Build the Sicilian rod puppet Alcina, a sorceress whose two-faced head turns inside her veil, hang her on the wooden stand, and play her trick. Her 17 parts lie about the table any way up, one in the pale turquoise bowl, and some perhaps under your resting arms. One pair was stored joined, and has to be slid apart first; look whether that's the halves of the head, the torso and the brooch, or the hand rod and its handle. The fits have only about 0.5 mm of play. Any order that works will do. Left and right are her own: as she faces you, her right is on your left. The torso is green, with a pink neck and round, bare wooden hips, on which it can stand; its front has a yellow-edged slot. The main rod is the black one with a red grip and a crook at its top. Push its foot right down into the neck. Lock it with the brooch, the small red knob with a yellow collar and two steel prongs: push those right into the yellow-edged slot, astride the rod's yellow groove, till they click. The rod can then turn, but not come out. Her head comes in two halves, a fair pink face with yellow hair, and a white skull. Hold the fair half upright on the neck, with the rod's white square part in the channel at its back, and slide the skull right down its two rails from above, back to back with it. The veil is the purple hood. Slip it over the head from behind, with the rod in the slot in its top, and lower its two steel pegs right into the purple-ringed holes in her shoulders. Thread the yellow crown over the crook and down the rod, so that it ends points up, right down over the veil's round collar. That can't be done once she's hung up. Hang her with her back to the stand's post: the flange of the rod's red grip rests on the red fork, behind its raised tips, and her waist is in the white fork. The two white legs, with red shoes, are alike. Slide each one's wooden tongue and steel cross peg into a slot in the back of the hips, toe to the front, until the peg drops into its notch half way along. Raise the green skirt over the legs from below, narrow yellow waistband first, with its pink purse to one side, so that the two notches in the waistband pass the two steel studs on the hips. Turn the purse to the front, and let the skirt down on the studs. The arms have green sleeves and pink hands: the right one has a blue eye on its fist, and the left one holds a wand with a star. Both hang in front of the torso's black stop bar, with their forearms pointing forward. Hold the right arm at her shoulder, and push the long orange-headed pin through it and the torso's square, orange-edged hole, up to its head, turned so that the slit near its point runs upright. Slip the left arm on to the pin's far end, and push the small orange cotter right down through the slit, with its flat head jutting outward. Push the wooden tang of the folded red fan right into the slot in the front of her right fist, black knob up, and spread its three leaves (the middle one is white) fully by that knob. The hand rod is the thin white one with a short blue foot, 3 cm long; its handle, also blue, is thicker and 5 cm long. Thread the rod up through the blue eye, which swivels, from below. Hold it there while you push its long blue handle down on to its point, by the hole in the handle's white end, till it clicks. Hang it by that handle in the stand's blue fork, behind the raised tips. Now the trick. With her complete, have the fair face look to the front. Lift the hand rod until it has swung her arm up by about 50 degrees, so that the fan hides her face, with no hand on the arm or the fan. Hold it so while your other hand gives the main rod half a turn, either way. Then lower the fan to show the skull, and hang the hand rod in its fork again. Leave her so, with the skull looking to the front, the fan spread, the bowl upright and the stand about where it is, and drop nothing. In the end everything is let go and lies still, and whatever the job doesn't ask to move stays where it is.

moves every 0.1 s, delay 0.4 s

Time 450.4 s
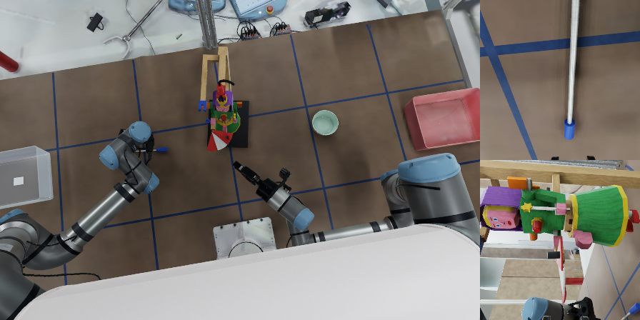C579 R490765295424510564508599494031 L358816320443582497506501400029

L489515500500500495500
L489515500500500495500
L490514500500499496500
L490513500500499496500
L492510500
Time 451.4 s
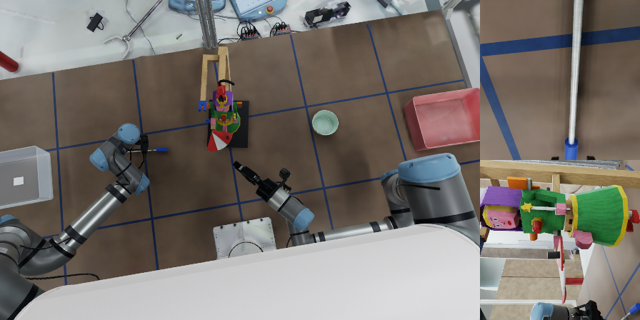C579 R490765295424510564508599494031 L354826320452587497506500400029

L493507500
L494506500
L494506499
L495506499
L495505499
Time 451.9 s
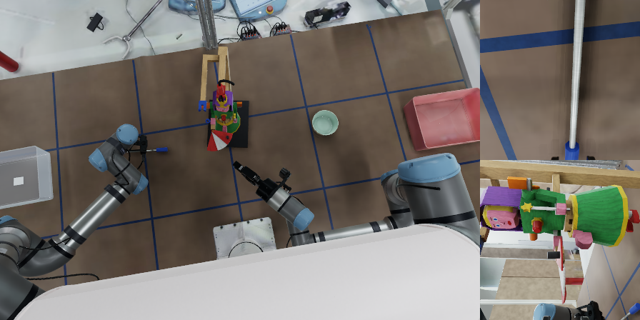C579 R490765295424510564508599494031 L352828320452588497506500400029

L495505499
L496505499
L496505499
L496505499
L496504499
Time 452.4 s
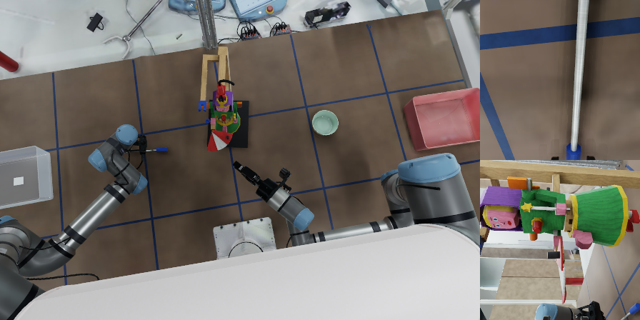C579 R490765295424510564508599494031 L351829320452588497507500400029

L496504499
L496504498
L496504498
L496504498
L496504499
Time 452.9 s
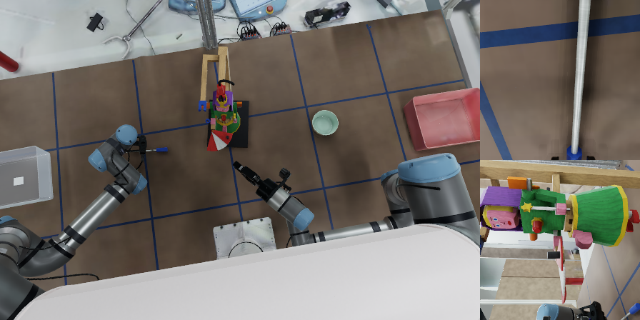C579 R490765295424510564508599494031 L350831320452588497507500400029

L496504499
L497503499
L497502499
L497501499
L497501499500500500472
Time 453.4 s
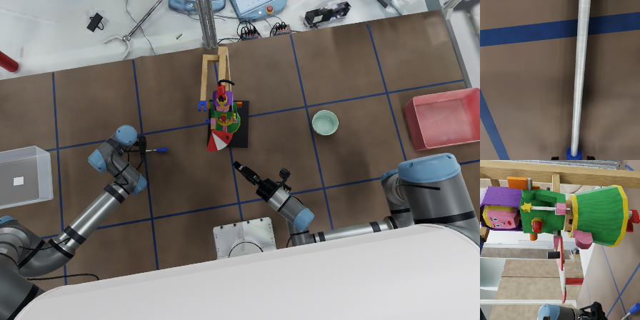C579 R490765295424510564508599494031 L350832320452588497507500400029

L498501499500500500472
L498501499500500500472
hold
L500500500500500500480
L500500500500500500487
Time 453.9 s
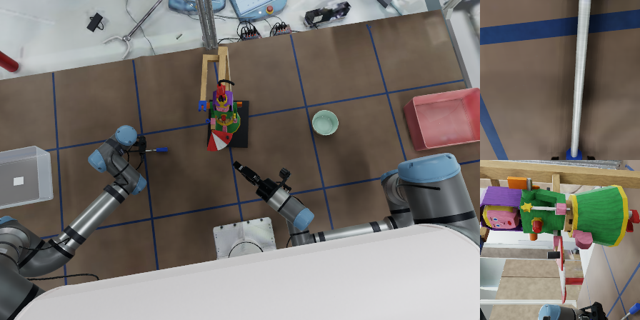C579 R490765295424510564508599494031 L350832320452588497507500400029

L500500500500500500487
L500500500500500500487
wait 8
R492503496498495501500 L500487500
R484507492496491502500 L500475501501501499490
R476512486493483503500 L509461505504509493490
R470517482491477504500 L519451510507516487490
R467519479488471505500 L535452513510524481490
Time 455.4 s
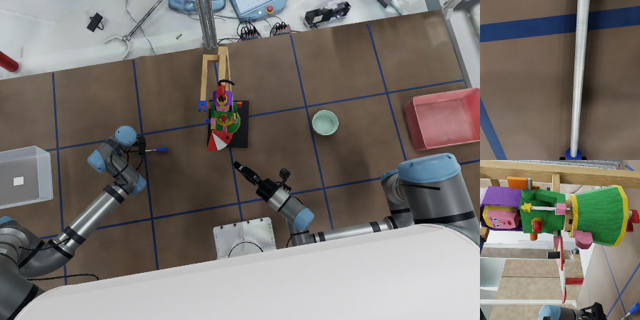C579 R490765295424510564508599494031 L349832320452588497507500400014

R465521477487467506500 L548456516513529477490
R466521477486465506500 L561463516515532475490
R466521477485463507500 L571468515516534474490
R467520477485463507500 L579471512517535474490
R466519478485462507500 L584473509518536475490
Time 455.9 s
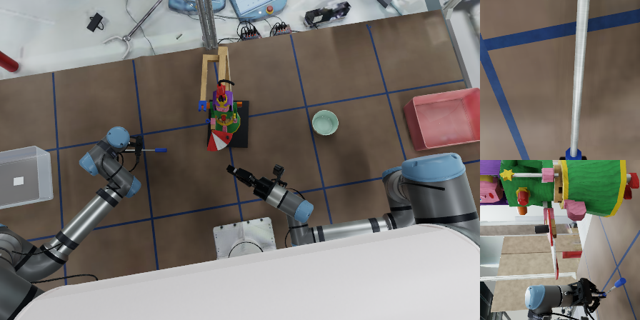C579 R483768291413511548506599488031 L353823321461592506496505400014

R464517480485463506500 L590473505519536475490
R461516482486463506500 L594472502520536476490
R457513486488470505500 L595469499520535477490
R453511490491476504500 L596467497520533478490
R464507494494484502500 L585467496517528481490
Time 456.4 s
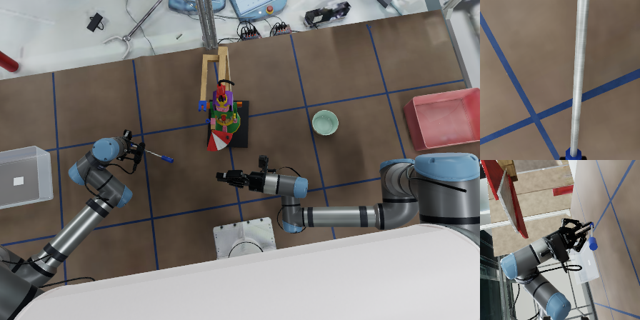C579 R472774284401508511506597475031 L373814326492595530466526410014

R475504497497491501500 L576468495515524484490
R486502499499495500500 L555475496510516489490
R493501500 L536483497507510493490
R496501501 L521490498504506497490
R498501501 L511494499502503498490
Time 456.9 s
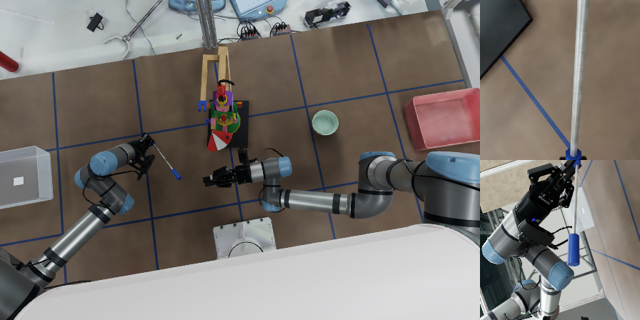C579 R459778280402503481509594466031 L401805326527585545447552433014

L507496500
L505497500
L503498500
L502499500
hold
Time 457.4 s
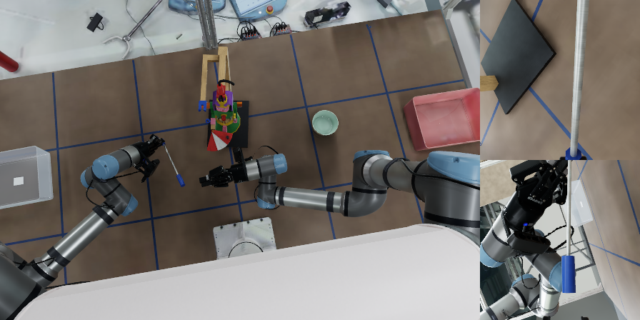C579 R456778279403503477511593466031 L411800325538579547444561443014

hold
hold
hold
R495500499
R489501499
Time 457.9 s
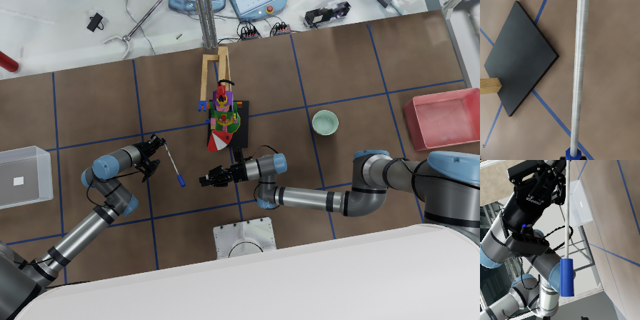C579 R456778280403503478511593466031 L412800325539579547444561444014

R483502499
R478503498
R476503498
R481503498
R481503498
R482502497
R482502497500500501500
R482502497
R483502497
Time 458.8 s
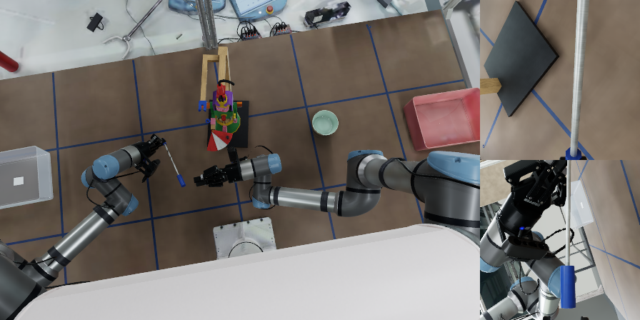C579 R451779280403503478511593466031 L412800325539579547444561444014

R485502497
R488502498
R489502497
R490501497
R490501497
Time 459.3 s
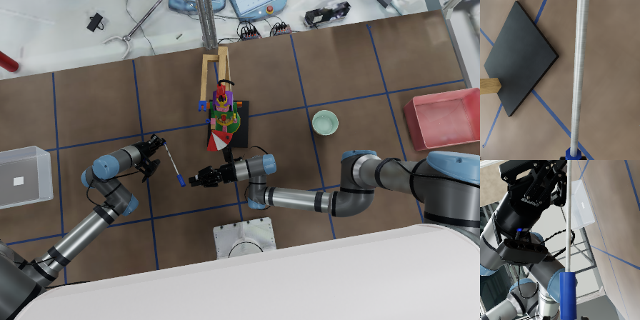C579 R446780280402502478510593466031 L412800325539579547444561444014

R490500497
R491500497
R491500496
R492500496
R493501497
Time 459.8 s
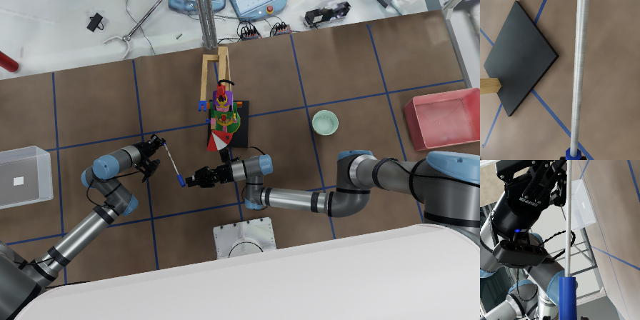C579 R443780279402502478510593466031 L412800325539579547444561444014

R493501497
R494501497
R494500497
R495500497
R495500497
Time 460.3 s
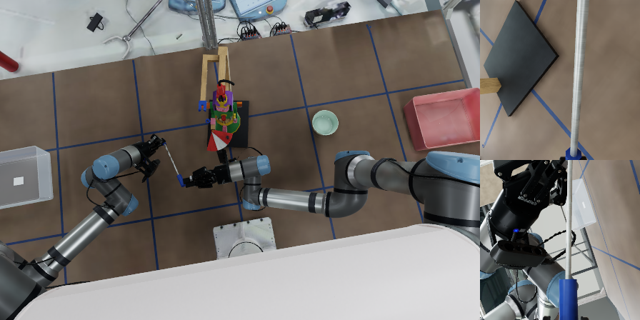C579 R441780279402502478510593466031 L412800325539579547444561444014

R495500497
R495500497
R495500497
R495500497
R495500497
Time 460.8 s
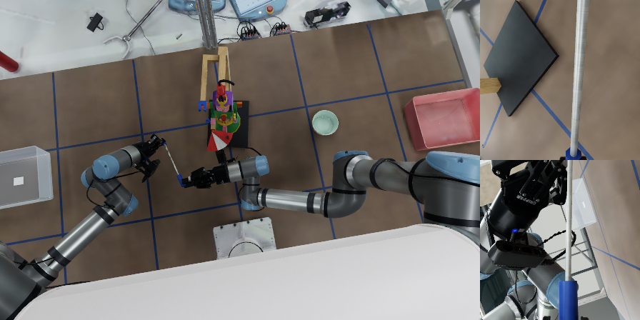C579 R439780278402502478510593466031 L412800325539579547444561444014

R495500497
R495500497
R496500498
R497500498
R497500498
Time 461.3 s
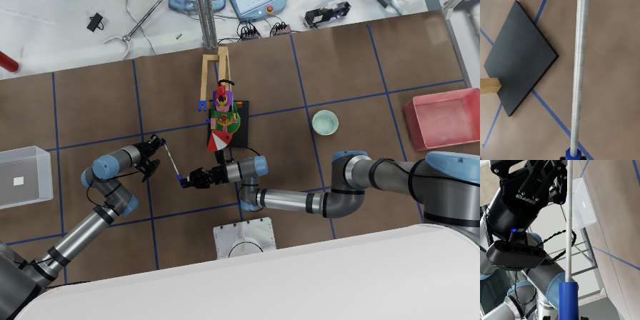C579 R438780278402502478510593466031 L412800325539579547444561444014

R498500498
R498500498500499500469
R499500498500499500469
R499500499500499500469
hold
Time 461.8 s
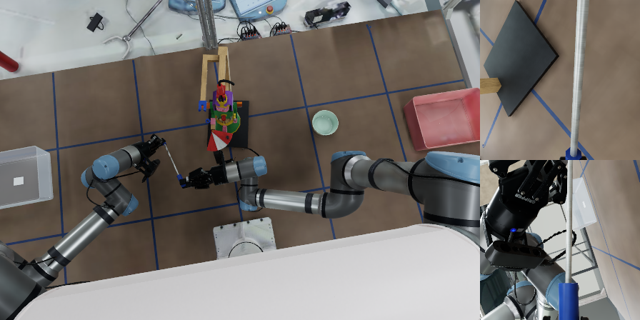C579 R437780278402502478510593466031 L412800325539579547444561444014

R500500500500500500481
R500500500500500500481
R501500501500500500481
hold
hold
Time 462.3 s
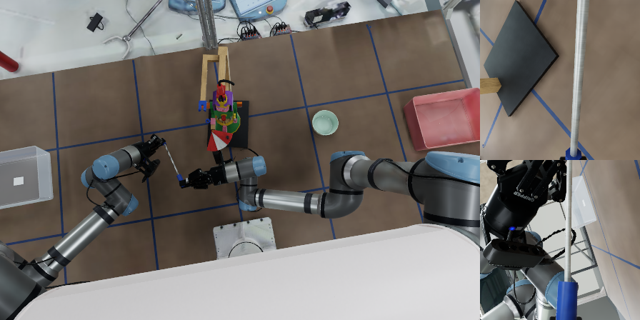C579 R437780277403502477510594466018 L412800325539579547445561444014

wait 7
R501499498
R502497496
R503496492
R505494489
R507493483
R509491478
R510491476
R511490475
R508492480
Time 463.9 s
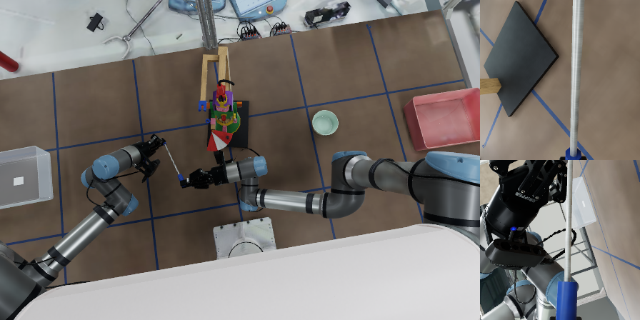C579 R438780277403502478510594466018 L412800325539579547444561444014

R506495486
R503497491
R501498494
R500499495
R499499496
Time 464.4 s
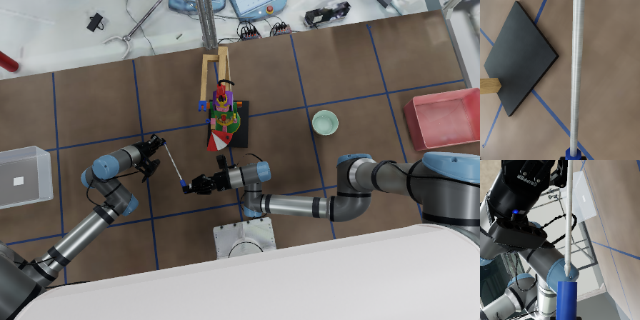C579 R441777271403502477510594466018 L412800325539579547445561444014

R499499497
R499500498
hold
hold
hold
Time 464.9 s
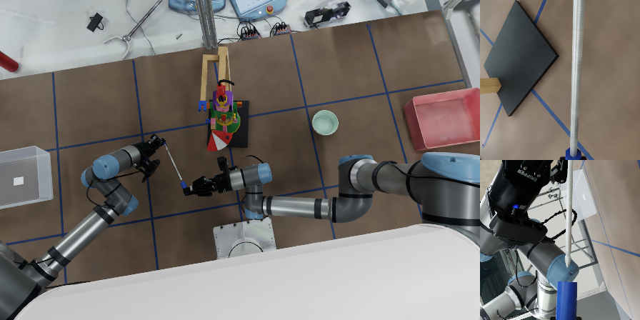C579 R442777270403502477510594466018 L412800325539579547444561444014

hold
R513495504
R526491508500501500490
R549485517501504501490
R568482527502506501490
R583479535503510501490
R592478542504512501490
R587476549498520497490
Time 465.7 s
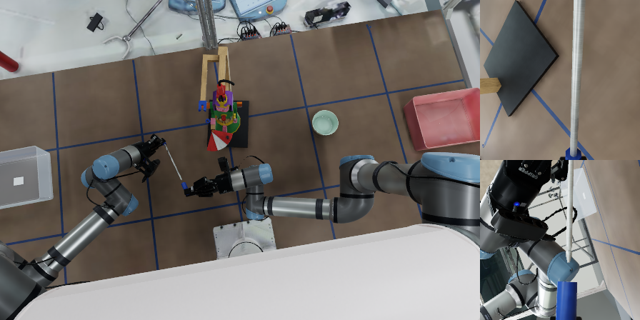C579 R443776269403502477510594466018 L412800325539579547444561444014

R580474554492527494490
R549470549481534491490
R521467542473539489490
R484463527464541488490
R457460516457541489490
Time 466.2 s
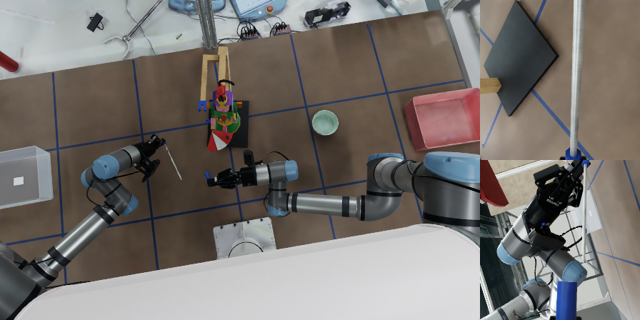C579 R467770280401502488506594467018 L412800325539579547444561444014

R439458512452539490490 L511497500498494494490
R429456510448536492490 L521494500496489488490
R440455525446533492490 L533490499492479478490
R454455539444531493490 L543488499488472470490
R486458559447529493490 L547487499486465464490
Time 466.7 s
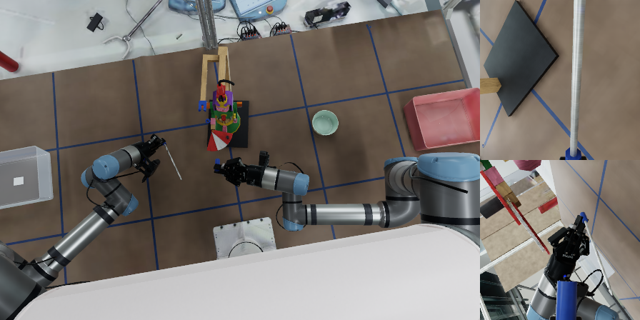C579 R472762291403514521500582443018 L412800325539579547444561444014

R513461574450527493490 L548487499484461459490
R539465580457525493490 L548487499483458456490
R557468581463524494490 L547487499482457455490
R562470571470522495490 L546487499482456454490
R563472560477521496490 L546487498482456454490
